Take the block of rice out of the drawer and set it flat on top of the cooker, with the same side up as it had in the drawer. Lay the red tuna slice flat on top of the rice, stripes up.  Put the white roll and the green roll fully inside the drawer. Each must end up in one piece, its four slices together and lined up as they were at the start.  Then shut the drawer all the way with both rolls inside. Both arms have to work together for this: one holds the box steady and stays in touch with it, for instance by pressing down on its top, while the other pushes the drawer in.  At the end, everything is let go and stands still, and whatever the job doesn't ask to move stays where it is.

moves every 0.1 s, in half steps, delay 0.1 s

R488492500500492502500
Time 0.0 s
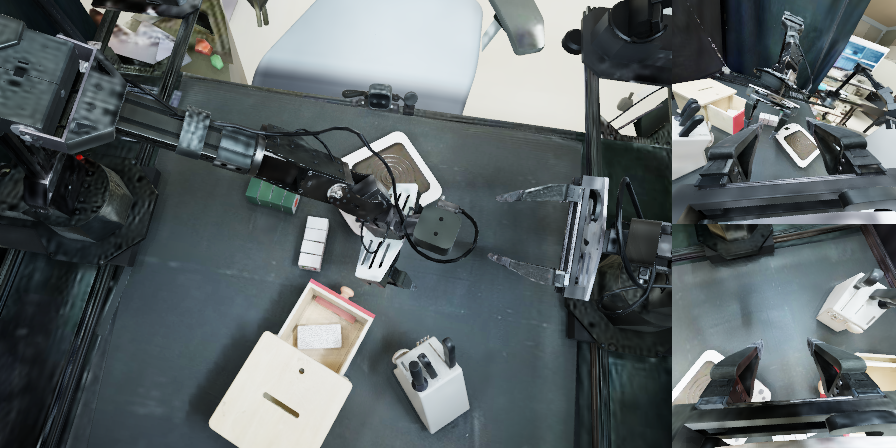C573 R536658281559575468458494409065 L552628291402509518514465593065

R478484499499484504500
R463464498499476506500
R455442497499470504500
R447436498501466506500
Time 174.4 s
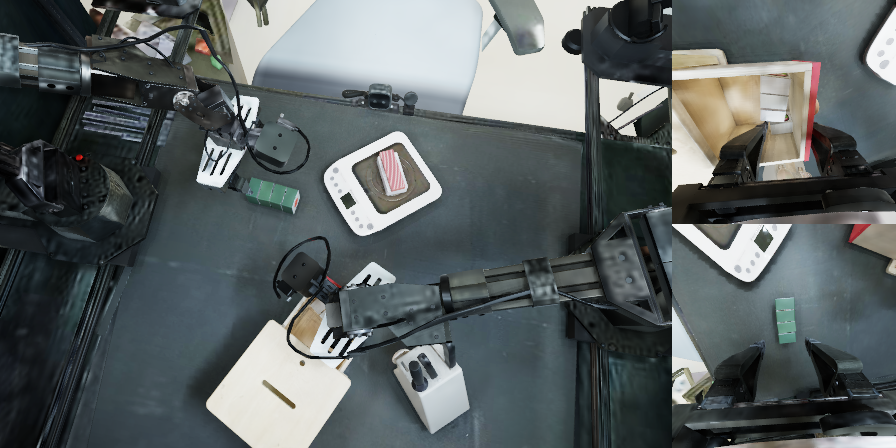C573 R469663323525597491467500406059 L511674264504600505558494581048

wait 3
L500498502502500500514
L500498500500502500506
hold
L497498492
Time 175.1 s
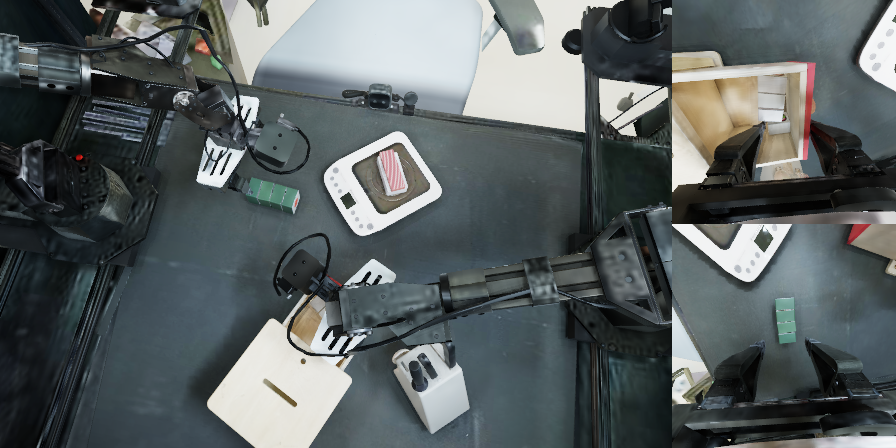C573 R469663323525597491467500406059 L512674266504600507558492581056

L497498492
L499500494
L499500494
L497500492500500500507
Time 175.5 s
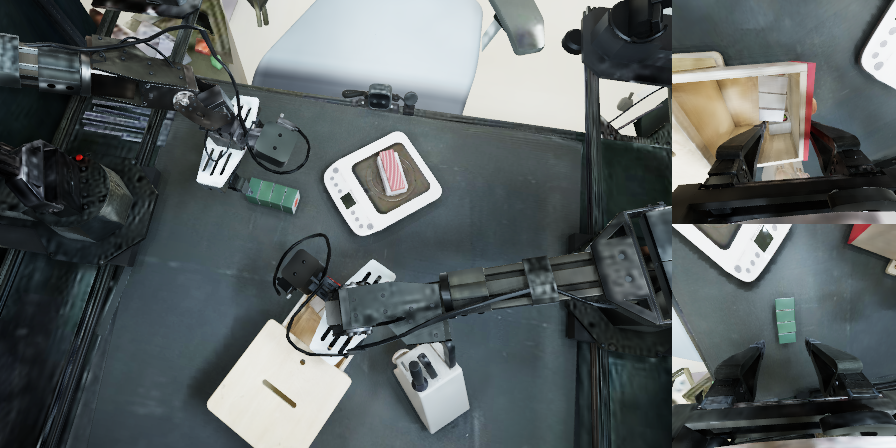C573 R469663323525597491467500406059 L511673265504600506559493580054

L496502488500498500508
L492502487494502503509
L493504483491504505505
L494504487493502505500
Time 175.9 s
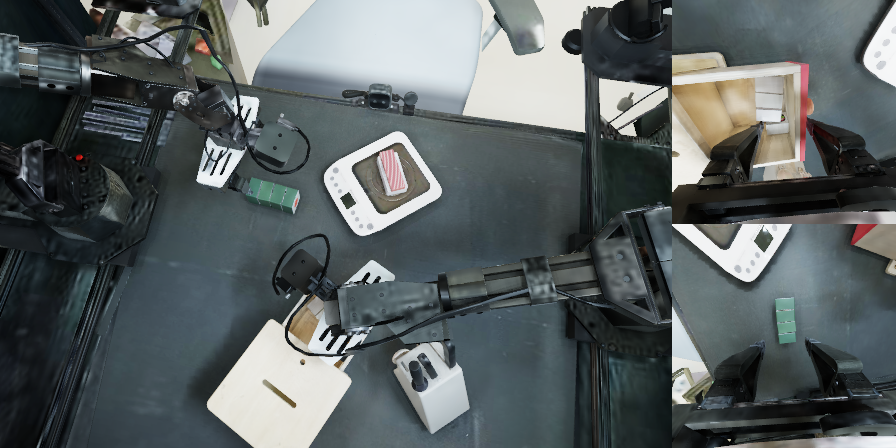C573 R469663323525597491467500406059 L511673264503600504560494580063

L498502490
L502504498496508503500
L500504500496514503500
L499504504496522503500
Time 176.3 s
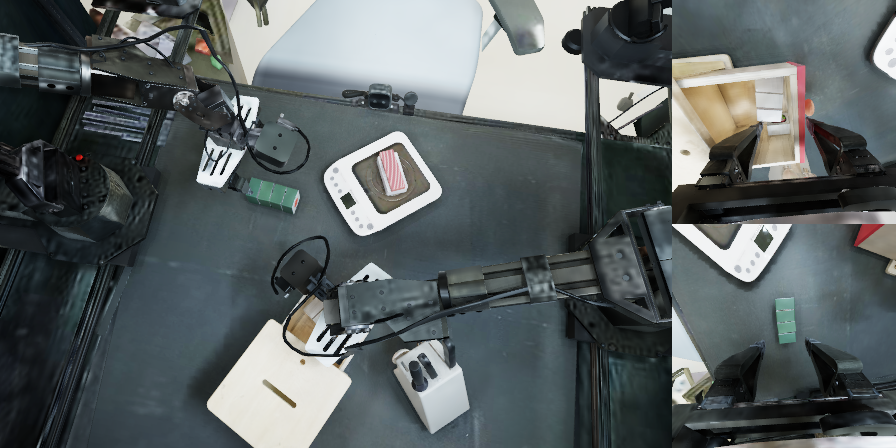C573 R469663323525597491467500406059 L509674263501600501563498578064

L498502510498528502500
L498502514498524502500
L501502518500520500500
L506502523500510500500
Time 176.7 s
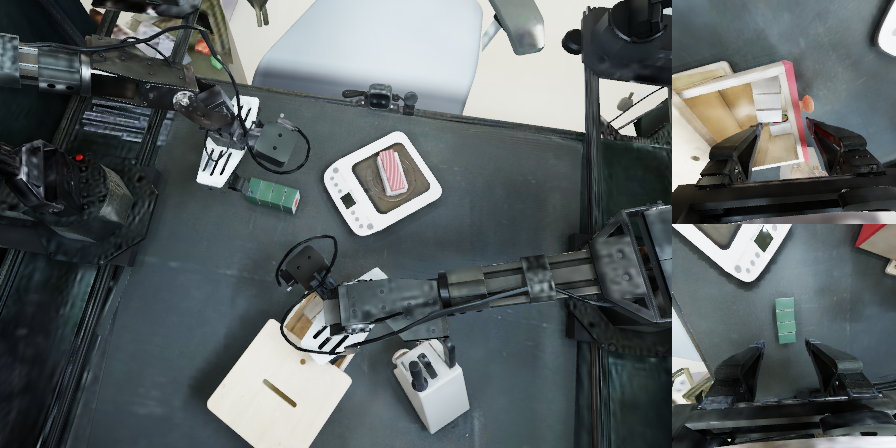C573 R469663323525597491467500406059 L509674262500600499572500570064

L510502527502502500500
L510502527502498502500
L512502526502494502500
L512500526502494502500
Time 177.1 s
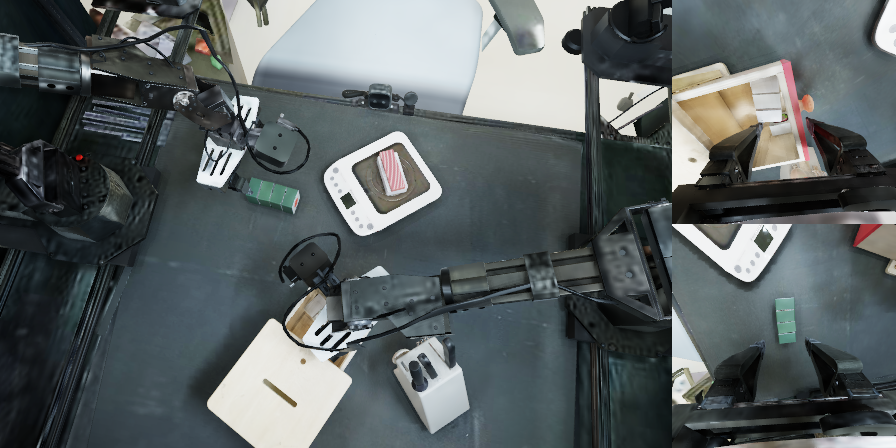C573 R469663323525597491467500406059 L510674263500600499572501569064

L512498523502492502500
L511498519502492502500
L511496517502492500500
L508496511
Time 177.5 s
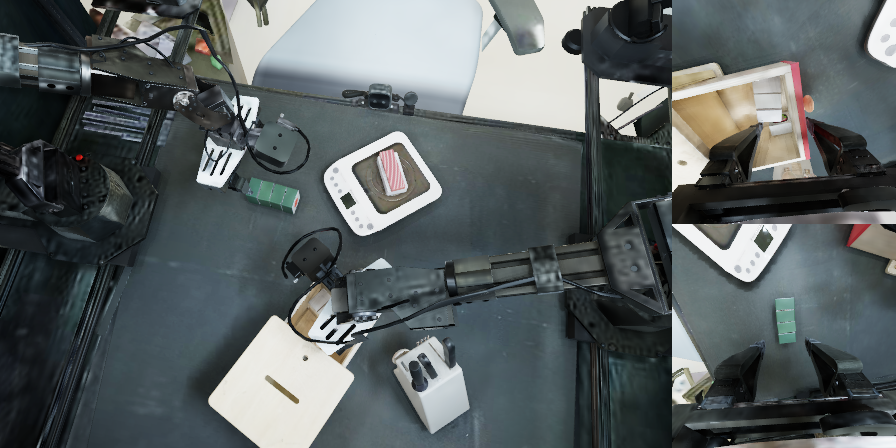C573 R469663323525597491467500406059 L511675265500600499569500572064

L505494507
L505496505
L505496505
L505494503
L505494503
L503496504
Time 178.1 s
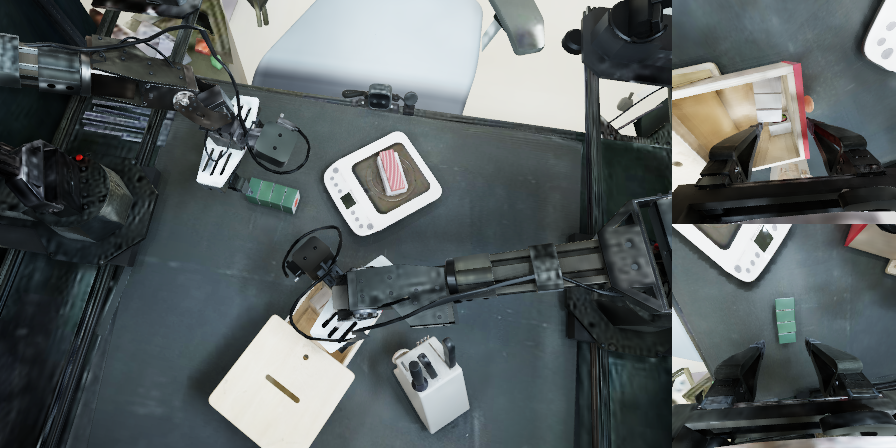C573 R469663323525597491467500406059 L512675266501600500568500573065

L502496502
hold
hold
hold
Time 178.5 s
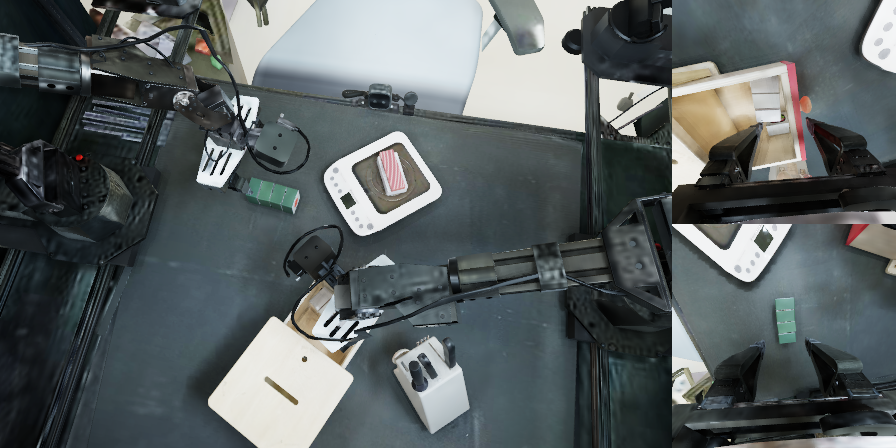C573 R469663323525597491467500406059 L512674266501600500568500573065

hold
hold
L500492502
L500484500
L500480500
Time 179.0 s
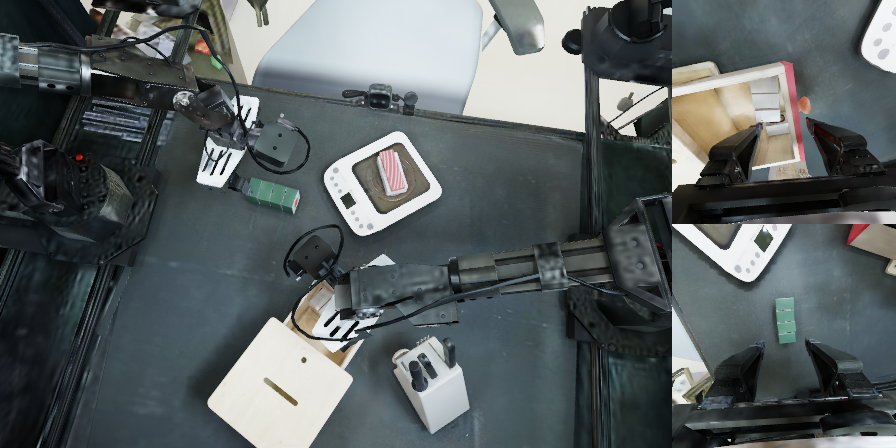C573 R469663323525597491467500406059 L512674266501600500568500573065

L498476500
L496468499
L492460499
L490440498
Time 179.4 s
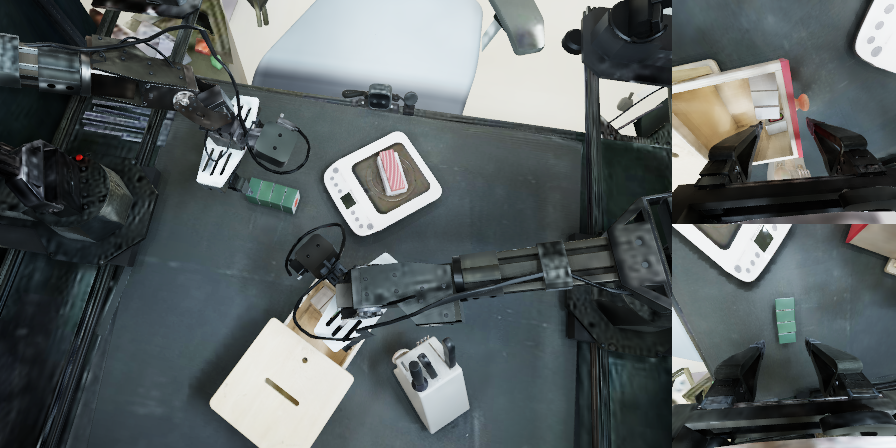C573 R469663323525597491467500406059 L513672267502600500568498573065

L487422496
L491406497497500507500
L496402501495498509500
L496424499495498509500
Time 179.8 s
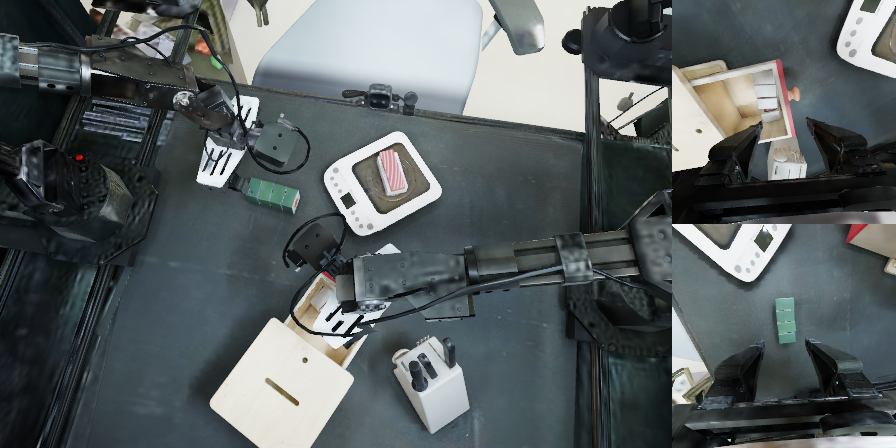C573 R469663323525597491467500406059 L514661268503600500568498573065

L513446516492496511484
L529462532486492514484
L539468543484492515490
R495490483 L544478548484494515484
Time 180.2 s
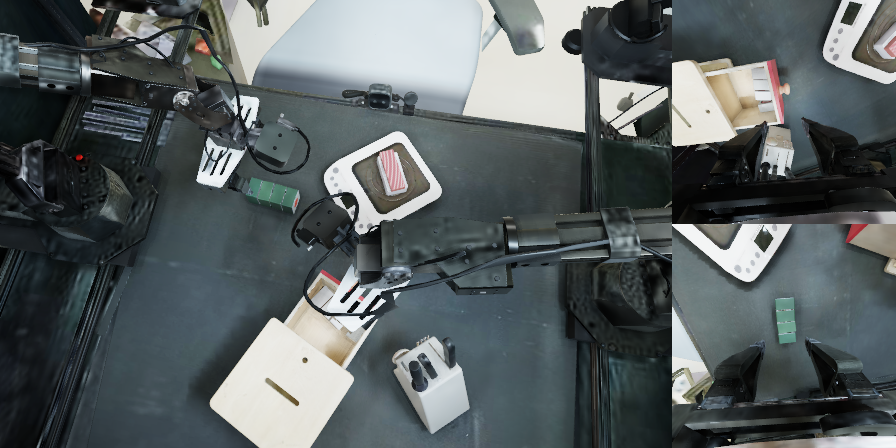C573 R469663323525597491467500406059 L518653273497600495565506576050

R493480465 L548484547482492515485
R492480463 L539490532484494513492
R489474451 L532496527486496512484
R485468442 L530500522486494512485
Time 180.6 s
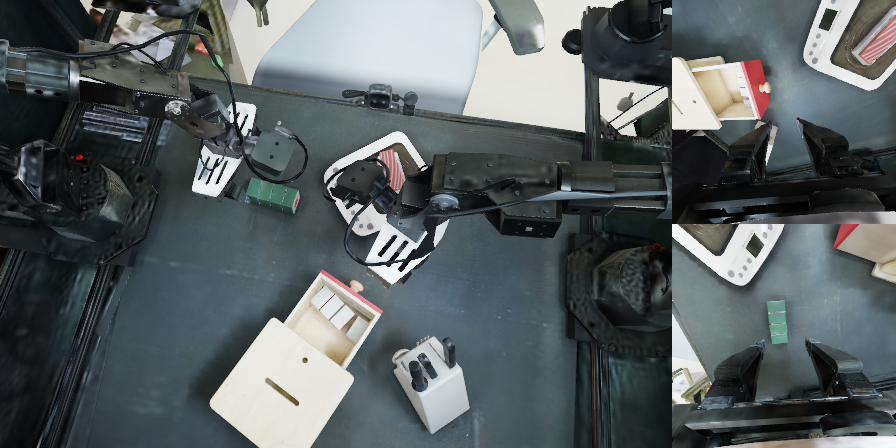C573 R469661317525597491467500406059 L526651282491599486561517577032

R484464434 L528502522486494512491
R486462431 L526502522485496510486
R491460430500504498500 L521504521485496510487
R495456428 L521506519485494510493
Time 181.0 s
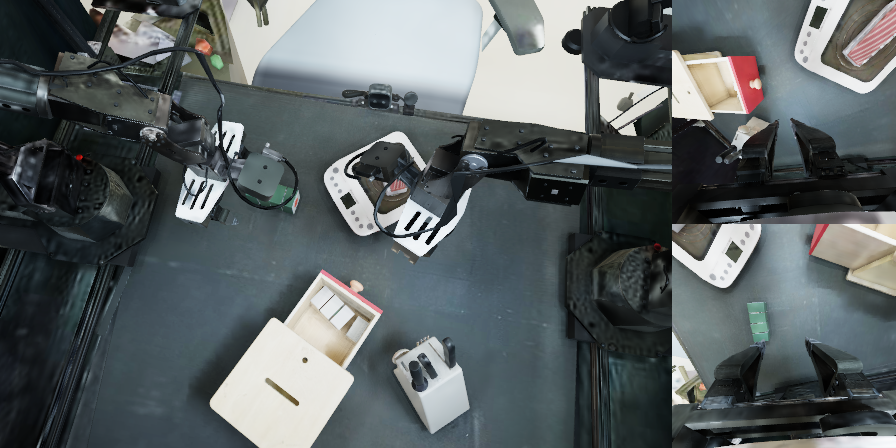C573 R465656306523597491467499406059 L532651288485596478557527578011

R509462424500508498487 L519506515487496510492
R523466424500510498487 L514504512489498508493
R529474425500512498492 L509502507491498507500
R540484431500514500484 L502502500493498505500
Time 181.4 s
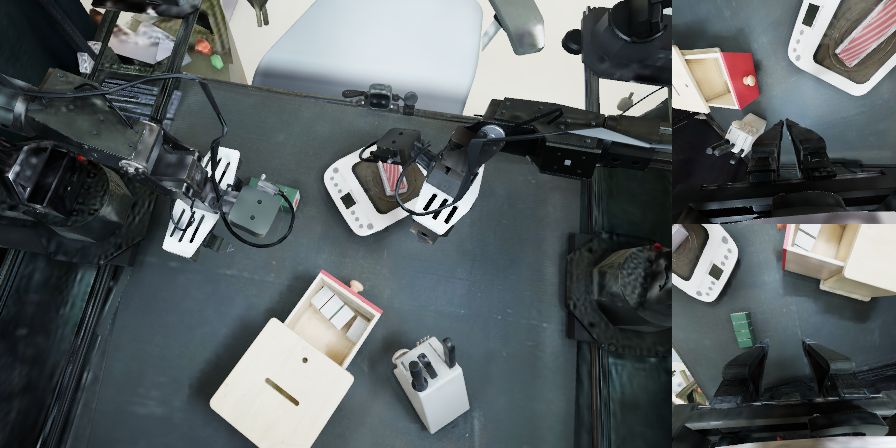C573 R466650293524597489463499407047 L536652292481594472553534577000

R551492434498516500485 L497500494
R547496450498512500492 L495500491
R549498452498512498484 L493500491
R559500449498516498485 L493500491
